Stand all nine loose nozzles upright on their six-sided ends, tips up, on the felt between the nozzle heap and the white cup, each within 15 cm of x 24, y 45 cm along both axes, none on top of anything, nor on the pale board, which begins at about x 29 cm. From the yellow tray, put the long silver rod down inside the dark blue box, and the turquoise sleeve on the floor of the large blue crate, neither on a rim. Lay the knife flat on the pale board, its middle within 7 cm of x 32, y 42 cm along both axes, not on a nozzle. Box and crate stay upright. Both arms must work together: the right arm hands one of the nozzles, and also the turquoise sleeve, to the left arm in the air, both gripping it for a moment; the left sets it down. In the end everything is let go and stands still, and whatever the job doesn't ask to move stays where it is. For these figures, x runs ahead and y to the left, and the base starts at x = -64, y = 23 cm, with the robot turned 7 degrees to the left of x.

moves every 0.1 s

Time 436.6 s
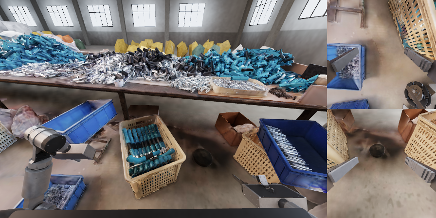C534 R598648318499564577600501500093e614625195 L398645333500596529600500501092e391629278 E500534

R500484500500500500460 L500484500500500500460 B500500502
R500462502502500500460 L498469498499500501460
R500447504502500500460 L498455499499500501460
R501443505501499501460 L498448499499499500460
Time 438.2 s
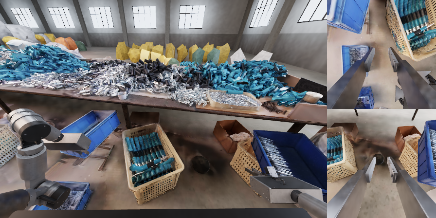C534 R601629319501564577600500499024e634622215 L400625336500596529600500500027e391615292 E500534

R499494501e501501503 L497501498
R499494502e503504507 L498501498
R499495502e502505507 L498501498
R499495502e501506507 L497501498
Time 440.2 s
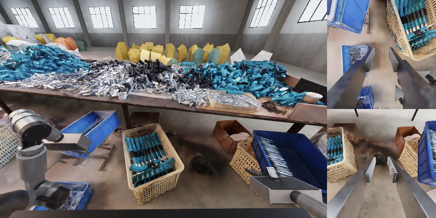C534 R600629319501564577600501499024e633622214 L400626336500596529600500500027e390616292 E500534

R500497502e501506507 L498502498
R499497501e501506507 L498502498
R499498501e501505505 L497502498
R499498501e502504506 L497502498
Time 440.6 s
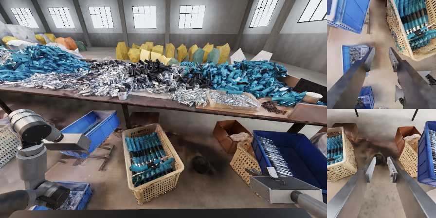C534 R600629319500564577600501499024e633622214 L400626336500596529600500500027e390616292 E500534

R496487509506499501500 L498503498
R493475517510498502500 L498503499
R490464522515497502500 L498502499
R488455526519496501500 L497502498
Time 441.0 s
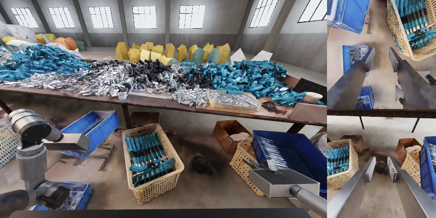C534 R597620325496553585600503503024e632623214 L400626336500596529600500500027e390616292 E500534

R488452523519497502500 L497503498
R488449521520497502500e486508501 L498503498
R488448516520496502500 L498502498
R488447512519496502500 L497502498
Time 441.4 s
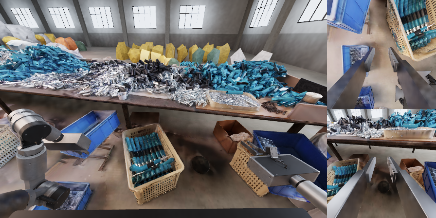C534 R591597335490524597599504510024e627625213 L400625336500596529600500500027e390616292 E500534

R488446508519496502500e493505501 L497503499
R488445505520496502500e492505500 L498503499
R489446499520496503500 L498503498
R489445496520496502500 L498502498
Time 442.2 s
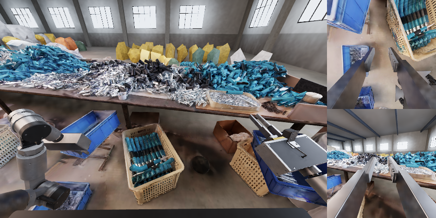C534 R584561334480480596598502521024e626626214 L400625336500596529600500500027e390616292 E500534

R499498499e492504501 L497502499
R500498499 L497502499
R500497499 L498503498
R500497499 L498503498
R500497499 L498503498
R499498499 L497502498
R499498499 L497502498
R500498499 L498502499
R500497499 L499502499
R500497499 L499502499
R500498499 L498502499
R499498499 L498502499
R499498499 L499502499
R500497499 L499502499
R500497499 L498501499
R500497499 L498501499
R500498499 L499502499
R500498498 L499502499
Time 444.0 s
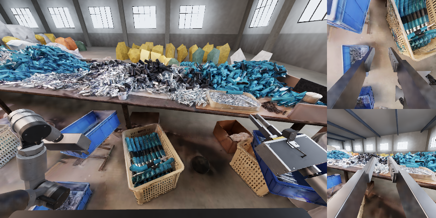C534 R584561334480480596598502521024e625627214 L400626336500596529600500500027e390616292 E500534

R499498498 L498502499
R499497499 L498502499
R500497499 L499502499
R500498499 L499502499
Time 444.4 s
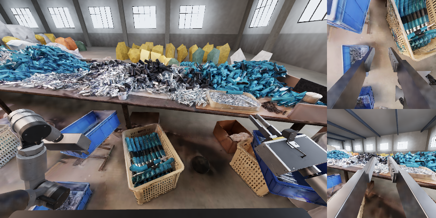C534 R584561334480480596598502521024e625627214 L400626336500596529600500500027e390616292 E500534

R500498499 L498502499
R500497499 L498501499
R500497499 L499501499
R501497500501501500500e498502501 L499502499
R507495501502503499500e499501499 L498502499
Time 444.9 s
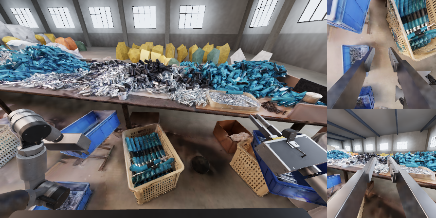C534 R585561334480480596598502520024e625627214 L400626336500596529600500500027e390616292 E500534

R515493502504504497500e503497496 L498502499
R523490503506506495500e507494494 L499502499
R530488504507509493500e511493495 L499502499
R534484504508510491500e513492496 L498502499
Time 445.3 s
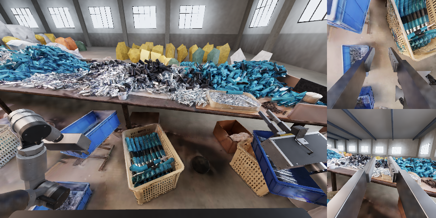C534 R596557336489473596599492509024e628624212 L400626336500596529600500500027e390616292 E500534

R537480503510510488500e515490495 L498501499
R537476500511511486500e517487494 L499501499
R536472497512511483500e519485494 L499502499
R534469495513511480500e520483494 L498502499
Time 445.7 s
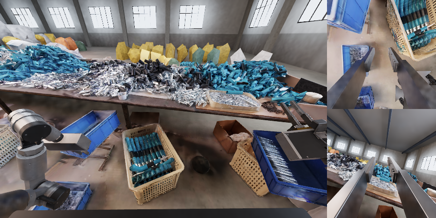C534 R612547337497459591595469489024e636618209 L400626336500596529600500500027e390616292 E500534

R529467494513510478500e521481494 L498502499
R520467492513509475500e522479495 L499502499
R513467490514508472500e523476495 L499502499
R503470490513506468500e523474496 L498501499
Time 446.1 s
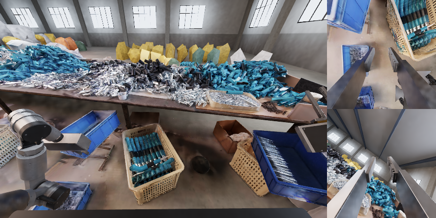C534 R621533334489444582574440469024e645608207 L400626336500596529600500500027e390616292 E500534

R494476492511504466500e524472498 L498501499
R486484494510501464500e524469500 L499502499
R480493496508499463500e523469502 L499502499
R477504498506498462500e522468504 L498502499
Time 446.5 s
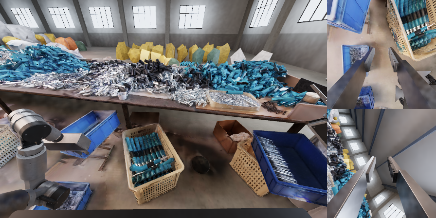C534 R615528332460447574533416457024e655595207 L400626336500596529600500500027e390616292 E500534

R476516500504496460500e521466506 L498502499
R480527502501495461500e519467509 L499502499
R485537504499495461500e518467511 L499502499
R493545505496494460500e517465514 L498501499
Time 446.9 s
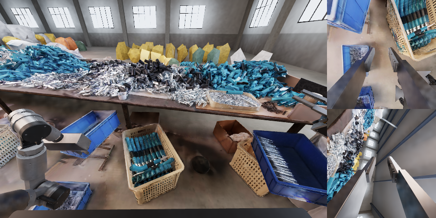C534 R609541333432479570483411457024e663580211 L400626336500596529600500500027e390616292 E500534

R502550504493493461500e516466517 L498501499
R512553504491494462500e514467519 L499502499
R522553502489495465500e511469520 L499502499
R532551500487496466500e509471522 L498502499
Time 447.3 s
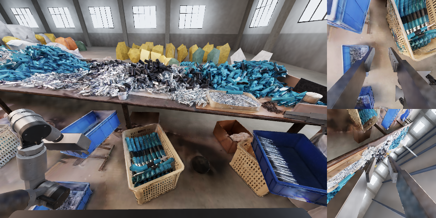C534 R616564335428529563440427466024e669566220 L400626336500596529600500500027e390616292 E500534

R538546497486496468500e508472525 L498502499
R545541495485497470500e506473526 L499502499
R547533492484498473500e504476526 L499502499
R548526490484500475500e502478527 L498501499
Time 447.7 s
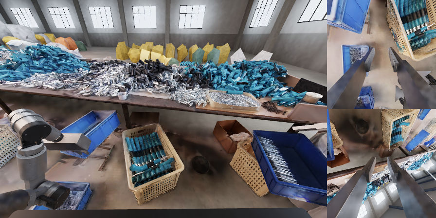C534 R636580332448570549415453477024e671554231 L400626336500596529600500500027e390616292 E500534

R549520488484501477500e501481527 L498501499
R546513486484501480500e500483527 L499502499
R543507485484502482500e498484528 L499502499
R538503484485503484500e497486526 L498502499
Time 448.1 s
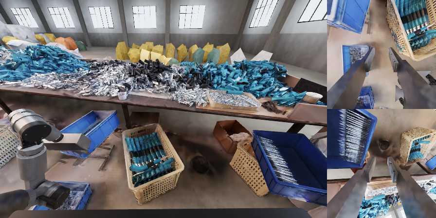C534 R656586326474591531404476488024e671547242 L400626336500596529600500500027e390616292 E500534

R533500483485503486500e497489524 L498502499
R528498483486503488500e496491523 L498501499
R523496484488504490500e496493520 L498501499
R519495485489504492500e496494518 L499502499
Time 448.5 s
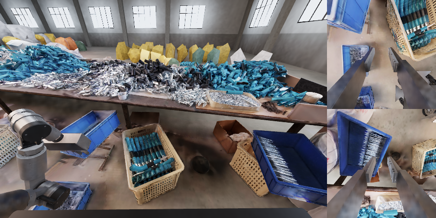C534 R668585319491599512400491497024e670543252 L400626336500596529600500500027e390616292 E500534

R514495487490503494500e496495516 L499502499
R511494489492502495500e497496514 L499502499
R508495491494502496500e497498510 L498502499
R505497493496502497500e498499507 L498502499
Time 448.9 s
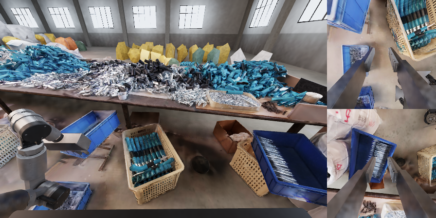C534 R673583315498600502400498501024e668541257 L400626336500596529600500500027e390616292 E500534

R503498496498501498500e499500503 L499501499
R501499498e499500502 L499501499
L498502499
L498502499
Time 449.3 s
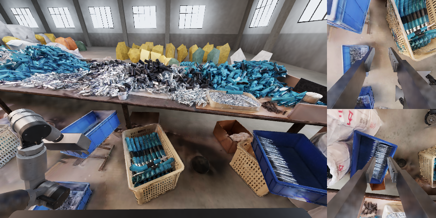C534 R673582315499600500400499502024e668541258 L400626336500596529600500500027e390616292 E500534

L499502499
L499502499
L498501499
L498502498
L499502499
L499502499
L498502499
L498501499
L499501499
L499502499
L498502499
L498502499
L499502499
L499502499
L498502499
L498501499
L499501499
L499502499
L498502499
L498502499
L499502499
L499502499
L498501499
L498501499 B504497505
L499502499 B508494510
L499502499 B512491514
L498502499 B514489516
L498502499 B515488517
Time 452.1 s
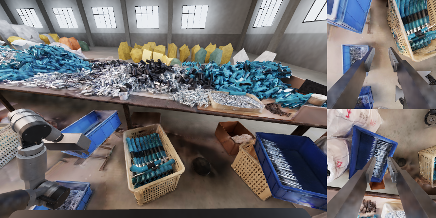C534 R675584318499600500400499500024e671543261 L402627334499596529600500502027e393617291 E500534

L499502499 B514488517
L499501499 B514488517
L498501499 B514488517
L498502499 B515489517
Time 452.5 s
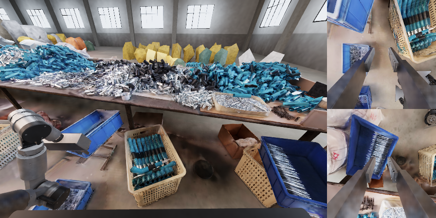C533 R673581313499600500400499503024e667540257 L400624338500596529600500499027e390614294 E500534

L498502499 B515489518
L499502499 B515489518
L499502499 B514488518
L498501499 B514488517
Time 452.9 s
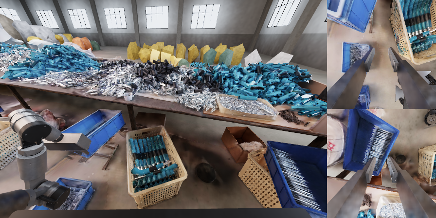C534 R674583315499600500400499501024e669542258 L400627335500596529600500501027e391617291 E500534

L498501499 B514488517
L499502499 B514489517
L499502499 B515489517
L498502499 B515489518
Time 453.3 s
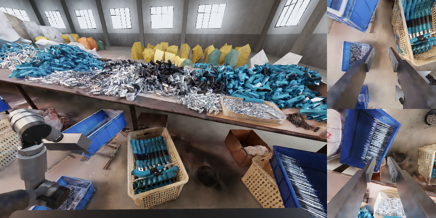C534 R673583314499600500400499502024e668542257 L400626335500596529600500500027e390616291 E500534

L498502499 B515488517
L499502499 B514488517
L499501499 B514488517
L498501499 B514489517
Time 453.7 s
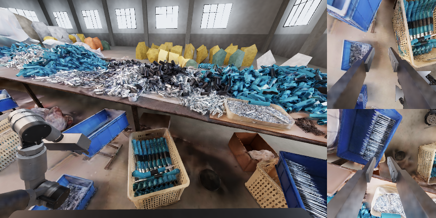C534 R671584317499600500400499501024e666543261 L398628337500596529600500501027e389618294 E500534

L498502499 B514489517
L499502499 B514489518
L499502499 B514488518
L498502499 B514488518
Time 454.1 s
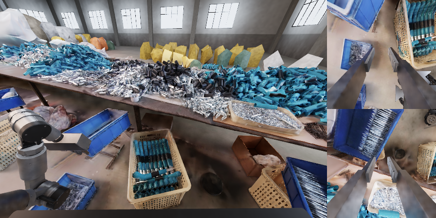C535 R675583318499600500400499500024e671542261 L402627335500596529600500502027e393617291 E500534

L498502499 B515488518
L499501499 B515488517
L499501499 B515489517
L498502499 B514489517
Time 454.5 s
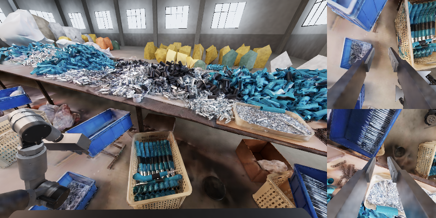C534 R673579310499600500400499501024e668538254 L400622330500596529600500501027e390612287 E500534

L498502499 B514489517
L498502499 B514488517
L499501499 B514488517
L499501499 B514488518
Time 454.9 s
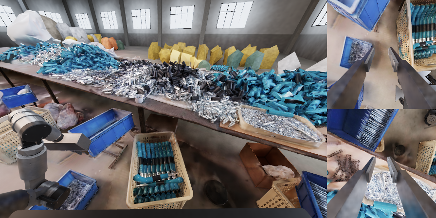C534 R674582314499600500400499502024e669541258 L400626335500596529600500500027e391616292 E500534

B514488518
L499502499 B514489517
L499502499 B514489517
B515489517
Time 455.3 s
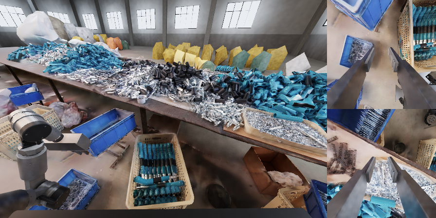C534 R674581313499600500400499501024e669540256 L400624333500596528600500501027e391614290 E500534

B514488517
B514488518
B514488518
B514488518
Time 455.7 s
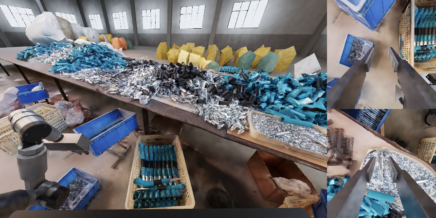C534 R672581314499600500400499501024e668540257 L398625332499596528600500502027e390615288 E500534

B515489517
B511492512
B507495507
hold
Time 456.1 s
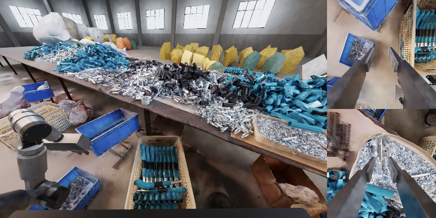C535 R674584315499600500400499501024e669543258 L400628333500596528600500501027e391618289 E500534

hold
hold
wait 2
R500504501e500503502
R499512503499499500500e501508502
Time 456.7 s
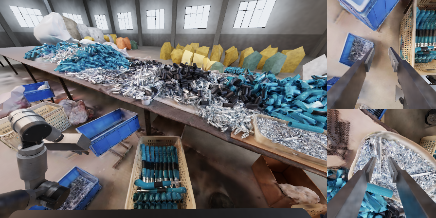C535 R674585316499600500400499500024e669544259 L400628333500596528600500501027e391618289 E500534

R500521505e502514502
R502523504e503516500
R504521502e503515498
R503514501e502510498
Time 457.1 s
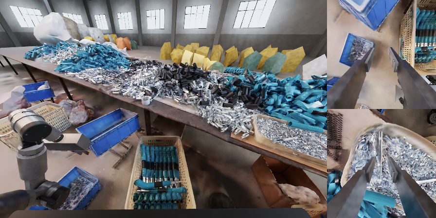C534 R674593317499600499400499500024e670549259 L400628333500596528600500501027e391618289 E500534

R501506500e501504498
hold
hold
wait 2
R501502500
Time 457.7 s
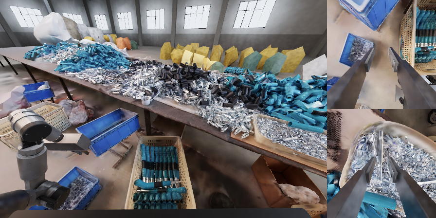C534 R674594317499600500400499500024e670550259 L400628333500596528600500501027e391618289 E500534

R502503500501500500500
R501502500
R501502500
R501504500
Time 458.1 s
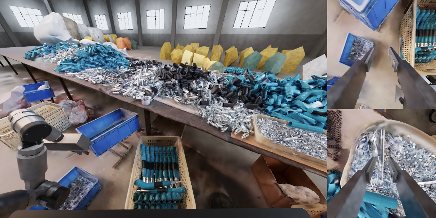C534 R675595317499600501400499500024e671550258 L400628333500596528600500501027e391618289 E500534

R501504500
R500503500
R500504500
R500504500
